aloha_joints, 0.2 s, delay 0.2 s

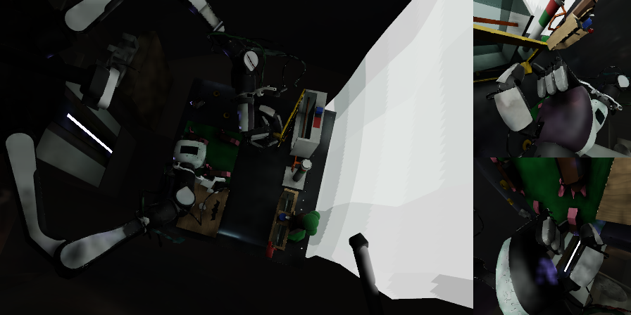R joints -30 -70 65 -100 47 12, 292 -39 19, -41 -3 -91, 6 -100 1, 23, tips 20 96 72, 20 48 77, 16 74 8, 35 72 0, 52 73 -14. L joints 33 -67 84 72 -47 89, 550 104 103, 71 -9 -70, -13 -99 -1, 17, tips 33 -90 67, 30 -45 68, 21 -72 11, 36 -69 -3, 50 -67 -14. Camera 531 -268 1162, -7 25 -97, 97 26 0
[0.572, -1.172, 1.474, 1.256, -0.821, 1.545, 0.18, 0.033, -0.090, 0.067, 0.030, -0.045, 0.068, 0.021, -0.072, 0.011, 0.036, -0.069, -0.003, 0.050, -0.067, -0.014, -0.516, -1.227, 1.142, -1.741, 0.816, 0.208, 0.24, 0.020, 0.096, 0.072, 0.020, 0.048, 0.077, 0.016, 0.074, 0.008, 0.035, 0.072, 0.000, 0.052, 0.073, -0.014]

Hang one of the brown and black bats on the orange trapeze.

[0.624, -1.153, 1.610, 1.393, -1.193, 1.545, 0.00, 0.033, -0.090, 0.067, 0.030, -0.045, 0.068, 0.021, -0.072, 0.012, 0.036, -0.069, -0.003, 0.050, -0.067, -0.014, -0.519, -1.227, 1.141, -1.731, 0.815, 0.195, 0.00, 0.020, 0.096, 0.072, 0.020, 0.047, 0.077, 0.016, 0.074, 0.008, 0.035, 0.072, 0.000, 0.052, 0.073, -0.014]
